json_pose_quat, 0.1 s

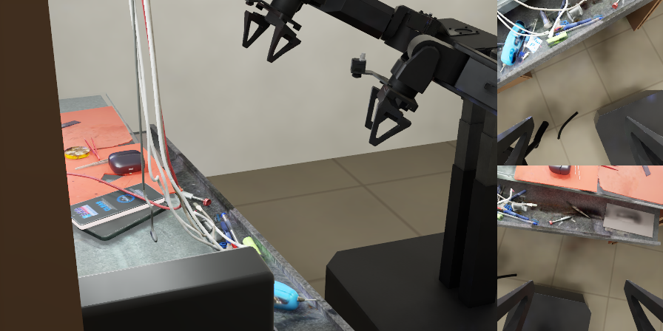R 565 -83 198, 55 5 -83, 22 -97 8, 100. L 465 274 128, 48 -13 -87, -39 -92 -8, 99. Base. Camera 1107 1445 649, -29 -86 -41, -95 32 0
{"right": {"position": [0.565, -0.083, 0.198], "rotation": [0.007, 0.951, 0.117, 0.287], "gripper": 0.100}, "left": {"position": [0.465, 0.274, 0.128], "rotation": [0.013, 0.945, -0.201, 0.258], "gripper": 0.099}, "base": [0.000, 0.000, 0.000]}

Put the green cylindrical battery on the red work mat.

{"right": {"rotation": [0.006, 0.951, 0.117, 0.288], "gripper": 0.099}, "left": {"rotation": [0.012, 0.944, -0.202, 0.259]}, "base": [0.010, 0.000, 0.000]}
